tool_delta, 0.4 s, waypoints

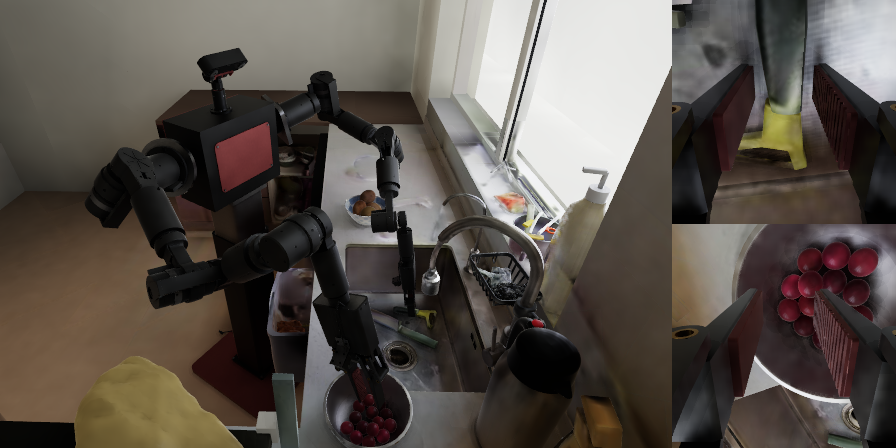R 64 695 445, 27 94 -21, -78 34 53, 31. L 260 1023 982, 17 98 -4, 20 1 98, 36. Camera 824, 0 57 82, 100 0 0

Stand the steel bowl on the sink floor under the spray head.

R500500500500500500502 L499502485500500500508
